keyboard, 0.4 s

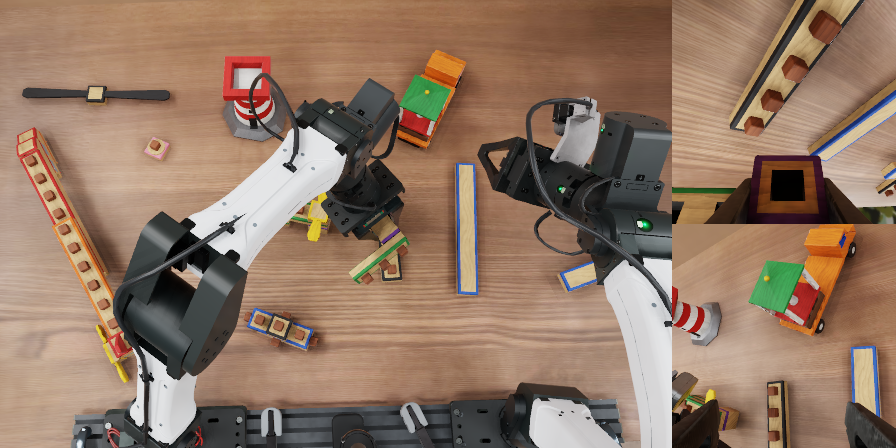R 226 671 314, -40 64 66, 85 53 1, 60. L 75 780 255, 41 89 -21, 79 -23 58, 31. Camera 885, 1 95 31, 100 -1 0

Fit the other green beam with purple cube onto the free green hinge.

R> a99 r1 s15 k6 q16 j10 L> a65 r44 w61 k4 q24 l10 x31
